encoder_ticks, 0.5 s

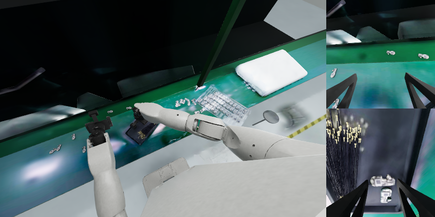R joints -30 -11 56 62 55 -12 73, 543 18 16, 0 1 -100, 88 47 0, 54. L joints -6 8 -1 -99 0 40 -1, 600 273 170, 80 7 -60, -1 -99 -14, 89. Torso joints -157. Base. Head -25 62. Camera 183 33 875, 41 -21 -89, -43 -90 2
1706,1926,2688,2752,2672,1907,2884,54,1984,2135,2038,926,2050,2508,2036,89,-157,0,0,2048,1763,2749

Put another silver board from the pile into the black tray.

1705,1921,2690,2774,2674,1902,2900,52,1984,2135,2038,926,2050,2508,2036,89,-157,0,0,2048,1763,2748
